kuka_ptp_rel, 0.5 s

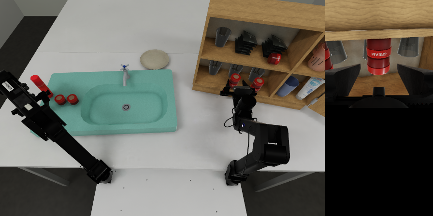R joints -7 87 32 56 -3 0, 432 -338 127, 100 -5 4, 5 100 1, 73. L joints 53 123 127 -90 6 13, 274 618 92, 14 -2 -99, -61 79 -10, 61. Camera -193 29 837, 54 1 -84, 1 -100 0

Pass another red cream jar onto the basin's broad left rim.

R: PTP_REL {A1 0.42, A2 2.51, A3 2.66, A4 -0.36, A5 0.51, A6 0.23}
R: GRIP(34.7)
L: PTP_REL {A1 -2.46, A2 -17.20, A3 -13.38, A4 5.61, A5 3.49, A6 3.38}
L: GRIP(68.1)
